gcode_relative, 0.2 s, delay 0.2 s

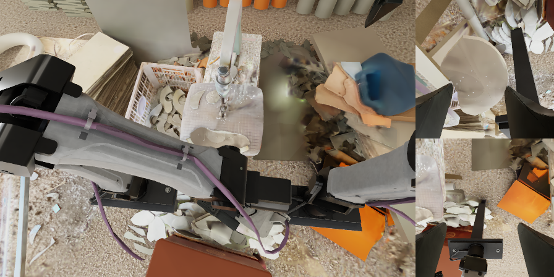R 272 -274 816, 46 2 -89, -2 -100 -3, 85. L 12 9 529, 4 -7 -100, -87 49 -7, 62. Camera -75 0 1073, 38 9 -92, 9 -99 -5

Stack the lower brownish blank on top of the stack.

T1 G91 G1 X0.0 Y0.0 Z0.0 A0.0 B0.0 C0.0 S85.9
T2 G91 G1 X39.4 Y3.6 Z-3.1 A2.8 B0.5 C6.0 S55.3
